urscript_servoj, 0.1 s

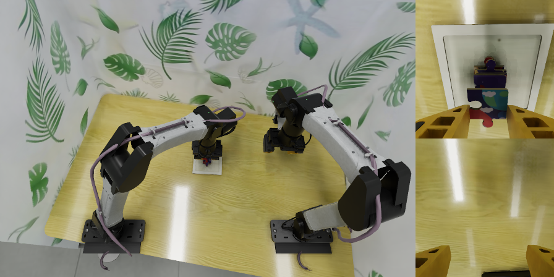R joints 17 86 71 -76 0 20, 240 -237 135, -1 -1 -100, -5 -100 1, 60. L joints -51 119 93 -64 0 -48, 249 5 55, 0 0 -100, -5 -100 0, 29. Camera -91 11 844, 47 -1 -88, 0 -100 1
servoj([0.2957, 1.4994, 1.2315, -1.3180, 0.0054, 0.3522]) # right
rq_move(92) # right
servoj([-0.8874, 2.0839, 1.6198, -1.1161, 0.0053, -0.8312]) # left
rq_move(177) # left

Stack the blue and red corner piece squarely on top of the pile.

rq_move(93) # right
servoj([-0.8875, 2.1050, 1.6145, -1.0942, 0.0077, -0.8332]) # left
rq_move(191) # left
